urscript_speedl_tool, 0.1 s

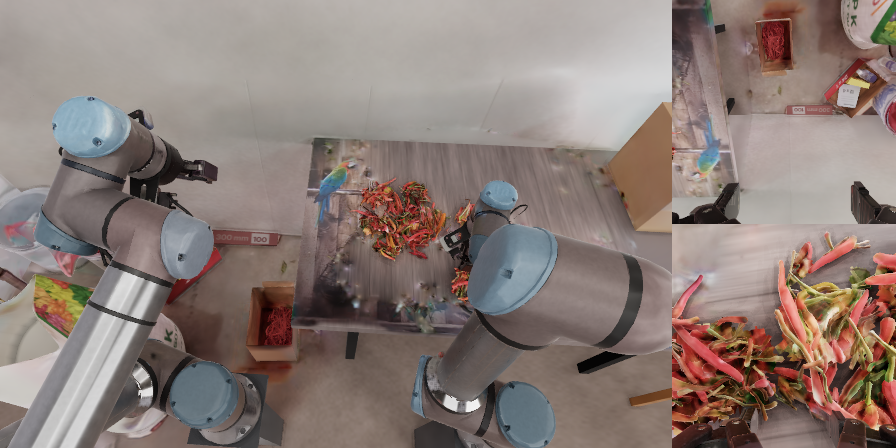R 372 997 522, 0 100 0, -21 0 -98, 58. L -297 601 498, 2 88 48, -100 -1 6, 88. Camera 1011, 0 84 54, 100 0 0

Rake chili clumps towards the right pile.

speedl(in_tool([0.018, -0.006, -0.001, 0.00, 0.00, 0.00]), a=5) # right
rq_move(87) # right
speedl(in_tool([0.000, 0.000, 0.000, 0.00, 0.00, 0.00]), a=5) # left
rq_move(0) # left
